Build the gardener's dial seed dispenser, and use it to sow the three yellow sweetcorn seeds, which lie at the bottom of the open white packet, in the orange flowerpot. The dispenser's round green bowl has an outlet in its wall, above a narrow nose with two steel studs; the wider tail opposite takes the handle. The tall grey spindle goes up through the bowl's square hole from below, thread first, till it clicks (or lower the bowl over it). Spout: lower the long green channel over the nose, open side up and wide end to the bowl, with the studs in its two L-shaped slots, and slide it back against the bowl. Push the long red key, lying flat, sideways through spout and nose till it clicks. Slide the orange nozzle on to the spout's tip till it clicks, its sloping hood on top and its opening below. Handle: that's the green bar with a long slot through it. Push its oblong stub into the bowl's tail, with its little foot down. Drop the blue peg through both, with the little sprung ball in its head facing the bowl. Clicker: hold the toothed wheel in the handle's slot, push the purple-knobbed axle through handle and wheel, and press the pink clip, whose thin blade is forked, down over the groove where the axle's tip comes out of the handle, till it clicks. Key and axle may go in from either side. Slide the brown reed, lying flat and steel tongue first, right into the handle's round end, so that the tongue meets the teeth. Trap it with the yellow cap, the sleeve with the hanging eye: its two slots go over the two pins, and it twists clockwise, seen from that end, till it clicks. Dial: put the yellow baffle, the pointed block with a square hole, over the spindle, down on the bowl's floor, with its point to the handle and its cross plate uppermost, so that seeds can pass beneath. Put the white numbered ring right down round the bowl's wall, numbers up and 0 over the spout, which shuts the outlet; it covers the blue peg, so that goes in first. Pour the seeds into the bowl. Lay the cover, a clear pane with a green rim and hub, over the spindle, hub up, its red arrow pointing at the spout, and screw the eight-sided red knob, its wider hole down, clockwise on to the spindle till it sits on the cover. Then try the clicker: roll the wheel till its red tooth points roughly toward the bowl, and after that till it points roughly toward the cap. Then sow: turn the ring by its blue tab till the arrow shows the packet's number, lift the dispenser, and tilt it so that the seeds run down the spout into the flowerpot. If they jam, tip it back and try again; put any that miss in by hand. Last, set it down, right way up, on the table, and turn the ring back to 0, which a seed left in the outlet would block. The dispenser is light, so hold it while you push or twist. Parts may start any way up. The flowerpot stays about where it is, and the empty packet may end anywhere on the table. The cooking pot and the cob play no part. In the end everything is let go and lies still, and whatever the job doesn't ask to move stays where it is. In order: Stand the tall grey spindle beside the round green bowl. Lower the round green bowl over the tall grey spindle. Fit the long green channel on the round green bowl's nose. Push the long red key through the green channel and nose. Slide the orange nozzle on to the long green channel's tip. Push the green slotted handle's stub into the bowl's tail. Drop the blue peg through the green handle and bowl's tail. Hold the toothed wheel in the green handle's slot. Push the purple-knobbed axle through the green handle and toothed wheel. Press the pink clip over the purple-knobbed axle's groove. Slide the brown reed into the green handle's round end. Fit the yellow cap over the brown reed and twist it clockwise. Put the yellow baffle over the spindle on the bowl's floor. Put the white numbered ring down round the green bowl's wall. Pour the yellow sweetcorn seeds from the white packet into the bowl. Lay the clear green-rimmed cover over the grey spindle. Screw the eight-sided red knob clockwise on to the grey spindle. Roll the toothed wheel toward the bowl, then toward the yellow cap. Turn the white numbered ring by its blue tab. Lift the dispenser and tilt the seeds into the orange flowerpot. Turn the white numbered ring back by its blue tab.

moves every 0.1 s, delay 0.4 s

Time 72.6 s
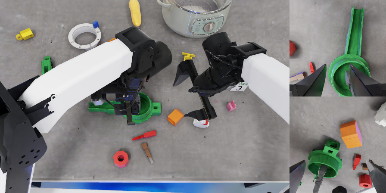C562 R532656328454589504529519406088 L491653322480598501486496599033

R525485494510497495500 L530516486499492498500
R527485493510497494500 L524522489498493500500
R529484493511496493500 L518529493496494503500
R524485494509497495500 L512528496496495504500
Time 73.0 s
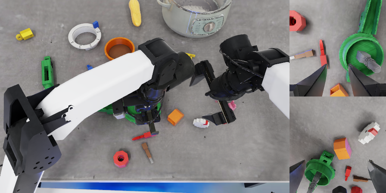C562 R543652326465593515533527410088 L504655317484599502477495597030

R524486494509496494500 L505514497497497502500
R523487494509496494500 L501502498
R522487495509496494500
R510490497506497498500
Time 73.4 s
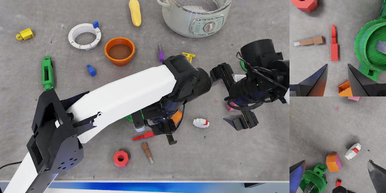C562 R555649324477594524538532413088 L512662313483598499471496596028

R507491498505497499500
R507491498505497499500
R508491498505497499500
R506491498504497500500
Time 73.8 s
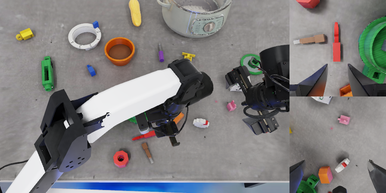C562 R566645321489593534544535418088 L513666312481598496469497595028

R503492499504497501500
R501493499504497501500
R501493499504497502500
R501492500504497502500
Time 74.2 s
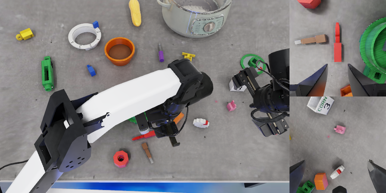C562 R571644320495593538547535419088 L513666312481598496468498595028

R501492501504497501500
R498494501504497502500
R495495501503498504500
R493494502503498505500
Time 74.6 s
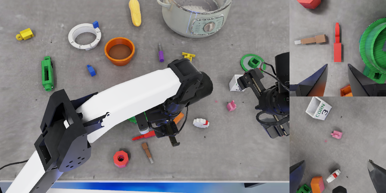C562 R575643319498592539549535420088 L513666312481598496468498595028

R493494502503498505500
R493494502503498505500
R493494502503498505500
R493494502502497505500
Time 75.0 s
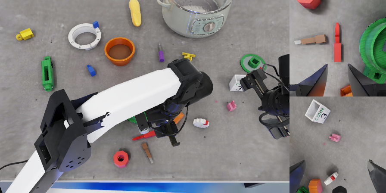C562 R576643319500591540550535421088 L513666312481598496468498595028

R492494502502497505500
R493495502502498503500
R494496501502498503500
R495496501502498503500
R495496502502499503500
R495496502502499503500
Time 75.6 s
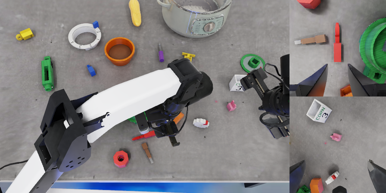C562 R576642319499591541550536421088 L513666312481598496468498595028

R495496501502499503500
R495496501501498503500
R495497501501498503500
R495496501501499503500
R495496501502499503500
R495496501502499503500
R495496501502498503500
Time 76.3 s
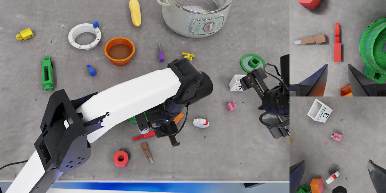C562 R576642319499591541551536422088 L513666312481598496468498595028

R495497501501498503500
R495497501501499503500
R495496501501499503500 L497510499499500502500
R495496501502499503500 L495518499498500503500
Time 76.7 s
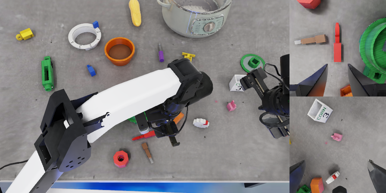C562 R576642319499591541551536422088 L513666312481598496468498595028

R495496501502498503500 L495519499498500503500
R495496501502498503500 L497517500
R495497501501499503500 L498514499499500502500
R495497501501499503500 L498513500
R495496501501499503500 L497511500
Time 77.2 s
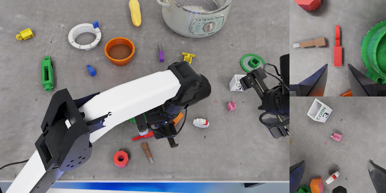C562 R576642319499591541551536422088 L512669312478597494468499595028

R495496501502498503500 L498508500
R495496501502498503500 L499507500
R495496501502499503500 L499507500
R495496501501499503500 L499508500
